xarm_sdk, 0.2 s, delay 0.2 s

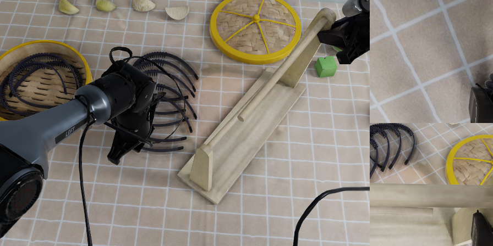R 543 -187 194, 41 67 -62, 86 -51 2, 11. L 372 141 19, 5 6 -100, 92 -38 3, 5. Camera 6 0 753, 50 6 -86, 12 -99 0
right.set_servo_cartesian([543.4, -187.5, 194.2, 178.0, -51.6, 60.6])
right.set_gripper_position(96)
left.set_servo_cartesian([372.2, 141.4, 18.6, 178.4, -4.1, 67.6])
left.set_gripper_position(46)

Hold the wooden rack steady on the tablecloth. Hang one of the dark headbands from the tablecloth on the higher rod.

right.set_servo_cartesian([543.5, -187.8, 194.4, 177.9, -51.7, 60.6])
right.set_gripper_position(54)
left.set_servo_cartesian([369.2, 142.7, 57.9, 178.8, -4.2, 67.5])
left.set_gripper_position(0)
